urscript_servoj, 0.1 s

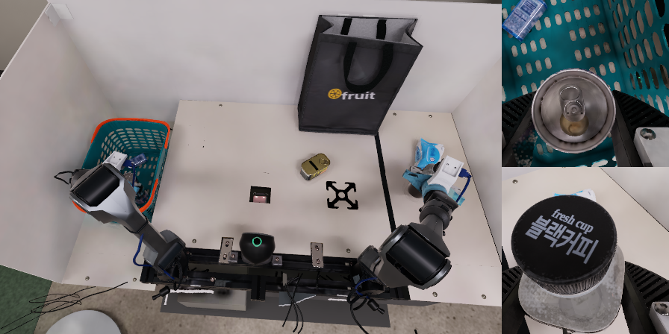R joints -45 70 -28 83 11 -91, 280 -484 261, 69 -39 -61, -49 -87 1, 67. L joints 55 103 -50 -42 40 106, 255 493 133, 43 -12 -90, -28 -96 -1, 55. Camera -197 44 1093, 50 3 -87, 6 -100 0
servoj([-0.7819, 1.2142, -0.4958, 1.4459, 0.1974, -1.5888]) # right
rq_move(76) # right
servoj([0.9652, 1.7977, -0.8644, -0.7375, 0.7007, 1.8498]) # left
rq_move(109) # left

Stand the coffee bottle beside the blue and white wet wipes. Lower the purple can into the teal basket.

servoj([-0.7893, 1.2404, -0.4761, 1.5469, 0.2002, -1.6918]) # right
rq_move(167) # right
servoj([0.9668, 1.8123, -0.8451, -0.7493, 0.6903, 1.8609]) # left
rq_move(200) # left
